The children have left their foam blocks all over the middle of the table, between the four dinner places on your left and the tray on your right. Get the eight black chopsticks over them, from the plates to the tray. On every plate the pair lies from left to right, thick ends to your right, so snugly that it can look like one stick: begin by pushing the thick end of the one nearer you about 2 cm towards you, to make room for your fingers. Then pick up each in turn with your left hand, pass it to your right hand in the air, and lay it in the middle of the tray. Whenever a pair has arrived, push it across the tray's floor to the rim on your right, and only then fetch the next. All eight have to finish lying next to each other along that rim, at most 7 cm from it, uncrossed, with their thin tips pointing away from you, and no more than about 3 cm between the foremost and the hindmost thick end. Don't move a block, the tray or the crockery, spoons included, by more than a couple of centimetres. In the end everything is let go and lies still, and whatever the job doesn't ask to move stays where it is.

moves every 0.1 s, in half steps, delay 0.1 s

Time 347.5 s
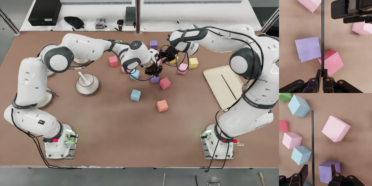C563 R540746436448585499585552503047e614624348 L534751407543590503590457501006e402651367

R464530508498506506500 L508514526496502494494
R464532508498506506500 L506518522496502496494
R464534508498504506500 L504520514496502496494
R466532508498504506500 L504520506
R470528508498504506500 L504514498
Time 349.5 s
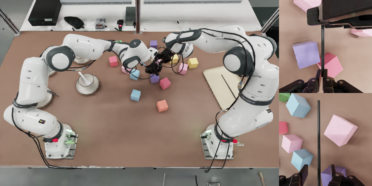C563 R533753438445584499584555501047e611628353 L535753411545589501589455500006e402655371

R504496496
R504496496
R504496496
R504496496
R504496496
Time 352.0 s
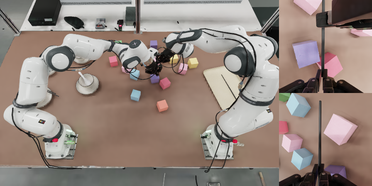C563 R534752437445584499584555501006e611628353 L535753411546589501589454500006e402654370

L500498500498500500540
L492486500498500500540
L486472502500500502540
R514502494500498496494 L458466514500494504528
R532502488500498494494 L432462526500488508516
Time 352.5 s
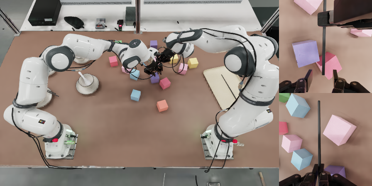C563 R535752438445584499584555500005e612627353 L535751411546589501589454502048e401653370

R534502488500498492494 L430472524500490508500
R560502478502496488494 L418484528500486510500
R580500470502492484494 L416494528498482512500
R594500464502492482494 L412502530498478512500
R604498460500490480494 L412502534498478512500
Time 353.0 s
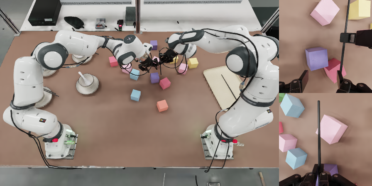C563 R542753437449586500586551501005e613626351 L524748417543590505590457510058e396647368

R606498456500490480494 L412500536498478512500
R606498454500490480494 L414498536498478512500
R584498460500492484494 L430498524498482510500
R582498460500492484494 L432498522498484510494
R586498460500490484494 L430500522498482510494
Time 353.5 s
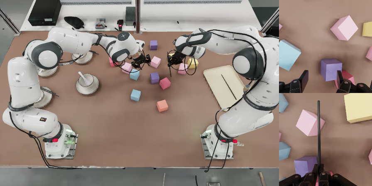C563 R559754432458591499591542504005e617621345 L511748425537593509590462523057e392642366

R596498458500490482494 L422500528498480510494
R580496464500492486494 L434500522498484510500
R582496464500492484494 L432500524496484510500
R586496462500490484494 L430500524496482510500
R596496460500490482494 L424500528496480510500
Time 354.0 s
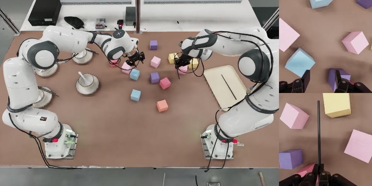C563 R573754428466594498594534507005e620618340 L500749432532594512588466533051e389639365

R580496466500492486494 L436500522496484510500
R582494464500492484494 L434500522496484510495
R584494464500492484494 L432500524496482510495
R594494460500490482494 L426500528496480510495
R578494466500494486494 L438500520496484508500
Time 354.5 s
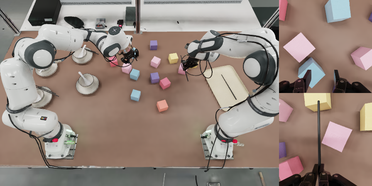C563 R588755423475597498596525511005e622616335 L489749438526596513585471544046e386637363

R580492464500494486494 L434500522496484508500
R584492464502492484494 L432502522494484510500
R594494462502490482494 L426502526494480510500
R578494468502492486494 L440502520494484508500
R578492468502494486494 L438500524494484508500
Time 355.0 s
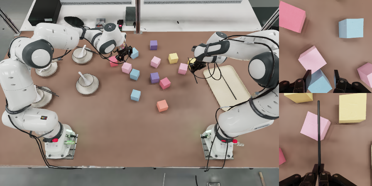C563 R604755419483599497598517514005e625614330 L477749445521597514580475555046e384635363

R582494470504492484494 L436502524494484508500
R592494468504492482494 L430502530494480510500
R576494474504494484494 L444500526494484508500
R578494472506494486494 L442500528494484508493
R582494472506494484494 L442500530494484508493
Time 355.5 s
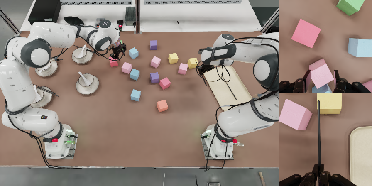C563 R618755414492600497598509517005e628613326 L465750450515598513574480564046e382634362

R592494470506492482494 L434500536492480508494
R576492474506494486494 L446500530494484506500
R576492476506494486494 L446500532494484506500
R580492474508494484494 L442502532492484506500
R590494472508492482494 L436504536490480508500
